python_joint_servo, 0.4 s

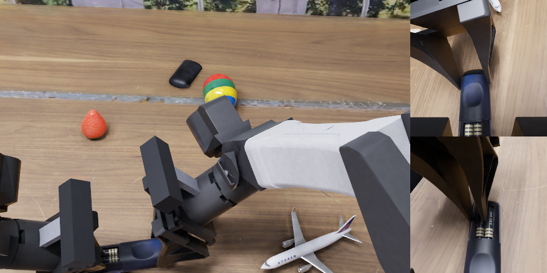R joints 36 118 76 -24 -48 -61, 292 83 15, -22 76 -61, 96 29 2, 39. L joints 2 75 30 -18 46 77, 262 169 29, 34 -71 -62, -94 -20 -29, 15. Camera -121 1 704, 67 4 -74, 6 -100 0
right.servo_j([0.624, 2.060, 1.318, -0.419, -0.841, -1.065])
right.gripper.move(0.039)
left.servo_j([0.044, 1.316, 0.518, -0.310, 0.806, 1.342])
left.gripper.move(0.015)

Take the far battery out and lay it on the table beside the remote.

right.gripper.move(0.000)
left.servo_j([0.051, 1.344, 0.516, -0.298, 0.812, 1.353])
